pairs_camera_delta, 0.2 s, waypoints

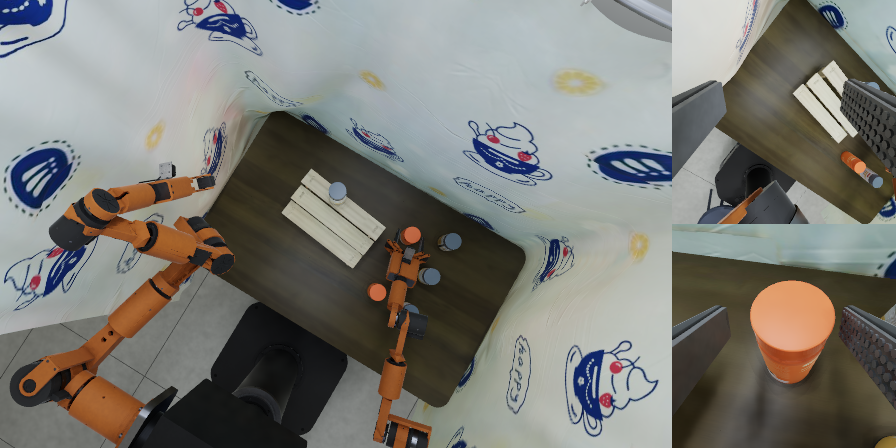R 235 36 1424, 26 -66 71, 94 34 -3, 71. L -311 -89 1001, 14 -18 97, 97 -17 -17, 73. Camera 1520, 0 -10 -100

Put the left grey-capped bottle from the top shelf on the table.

R: position x=-1 y=+2 z=-13 rotation rx=-0.4 ry=+0.1 rz=+0.1 grip=+2 | L: position x=+0 y=+0 z=+0 rotation rx=+0.1 ry=+0.0 rz=+0.0
